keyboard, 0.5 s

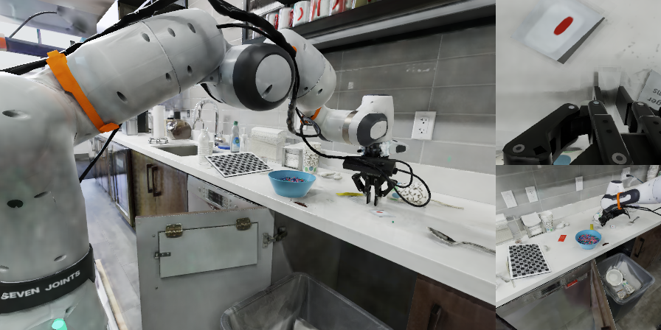R 425 276 770, 16 97 15, -71 1 70, 21. Camera 290, 1 21 98, 100 -3 0

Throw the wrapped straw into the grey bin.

> a46 r2 s28 i1 e4 l1 x1
